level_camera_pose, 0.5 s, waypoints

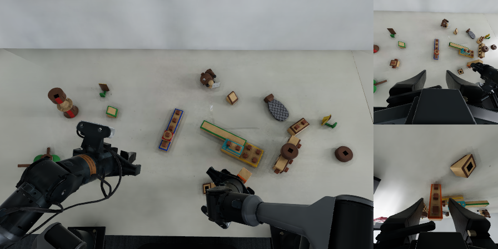R 144 776 163, 34 86 38, -76 1 65, 55. L -157 617 202, 33 82 48, 93 -19 -31, 44. Camera 849, 0 91 42, 100 0 0
R536694291534586538424501565055 L461654300533582548593481469044

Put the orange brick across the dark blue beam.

R539703294533587538424500565055 L461654300533582548593481469045
